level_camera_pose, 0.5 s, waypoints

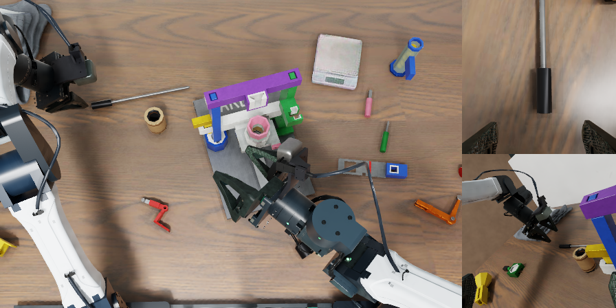R 9 689 220, -76 2 65, 56 53 64, 91. L -319 857 432, 46 88 11, 23 1 -97, 56. Camera 925, 0 95 33, 100 0 0
R502672305424502565556553564091 L420714358546588511523501403056

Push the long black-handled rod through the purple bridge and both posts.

R502672305424502565556552564091 L425725358547588511523500403057
